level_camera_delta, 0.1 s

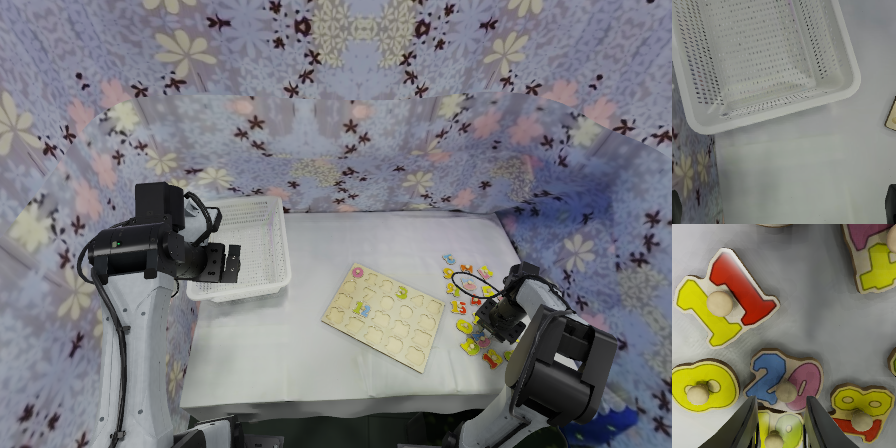R 429 803 329, 3 100 4, 67 1 -74, 24. L -227 519 340, 3 87 49, 100 -1 -4, 98. Camera 845, 2 75 66, 100 -3 0

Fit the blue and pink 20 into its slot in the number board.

R500505499499500501501 L500500500
